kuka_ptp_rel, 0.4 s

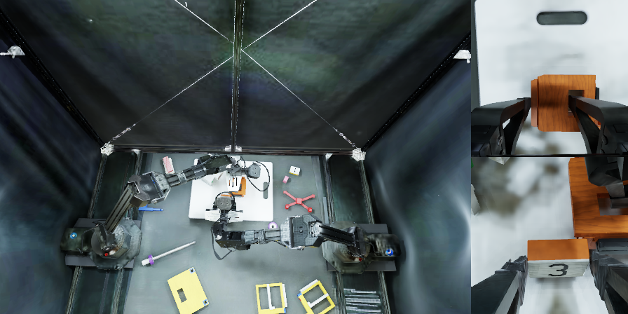R joints -1 44 -11 -63 75 122, 184 30 45, 87 -3 -50, -3 -100 0, 39. L joints 31 38 -20 -9 57 36, 266 -24 45, 0 -27 -96, -100 4 -1, 48. Camera -177 10 1254, 42 -2 -91, 2 -100 3

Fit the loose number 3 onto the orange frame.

R: PTP_REL {A1 -1.15, A2 0.23, A3 0.72, A4 -0.02, A5 0.73, A6 -0.02}
R: GRIP(0.0)
L: PTP_REL {A1 0.06, A2 -0.07, A3 0.01, A4 -0.01, A5 0.07, A6 0.05}
L: GRIP(2.7)
